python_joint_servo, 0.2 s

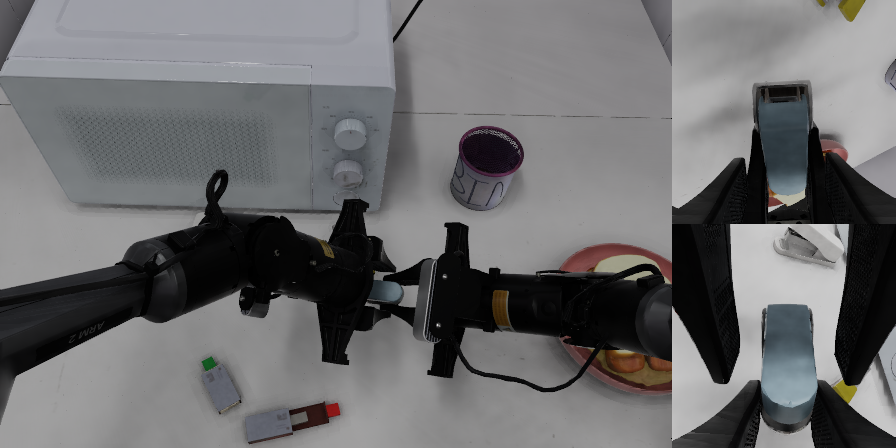R joints 17 98 -39 -77 -35 13, 315 -73 108, 36 72 -59, 91 -14 38, 27. L joints -45 107 -70 -33 26 -92, 304 -52 137, 26 -56 -78, 91 -12 39, 43. Camera 5 6 708, 56 -1 -83, 1 -100 2
right.servo_j([0.305, 1.709, -0.685, -1.341, -0.611, 0.225])
right.gripper.move(0.027)
left.servo_j([-0.789, 1.875, -1.218, -0.582, 0.447, -1.613])
left.gripper.move(0.043)

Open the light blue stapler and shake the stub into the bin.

right.gripper.move(0.013)
left.servo_j([-0.790, 1.881, -1.220, -0.594, 0.439, -1.591])
left.gripper.move(0.044)
